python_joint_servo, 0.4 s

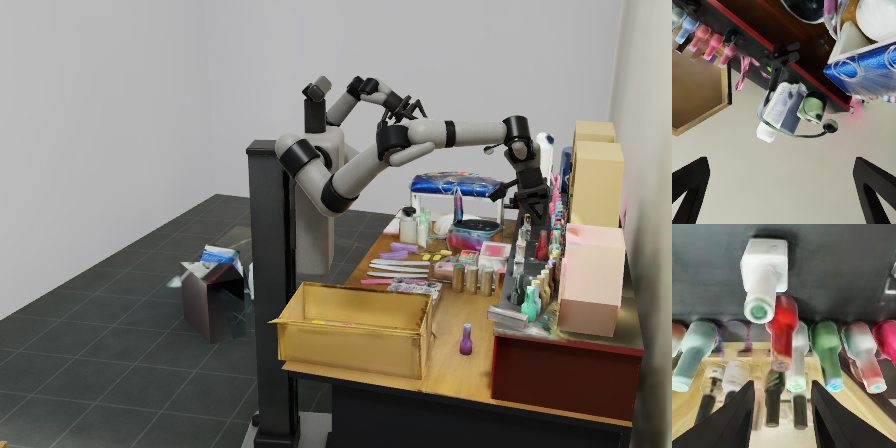R joints 42 165 65 -65 12 -63 -53, 628 -216 278, 31 -7 -95, 20 98 -1, 35. L joints 43 70 127 -142 28 -36 -89, 322 253 409, 79 2 -61, -33 85 -41, 90. Torso joints 640. Base. Camera 309 -1974 890, -10 93 -34, 99 11 0
right.servo_j([0.731, 2.884, 1.131, -1.128, 0.218, -1.092, -0.927])
right.gripper.move(0.035)
left.servo_j([0.744, 1.226, 2.217, -2.476, 0.496, -0.625, -1.557])
left.gripper.move(0.090)
torso.move(0.640)
base.move(0.000, 0.000, 0.000)

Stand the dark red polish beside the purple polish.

right.servo_j([0.794, 2.904, 1.141, -1.107, 0.150, -1.067, -0.873])
right.gripper.move(0.036)
left.gripper.move(0.089)
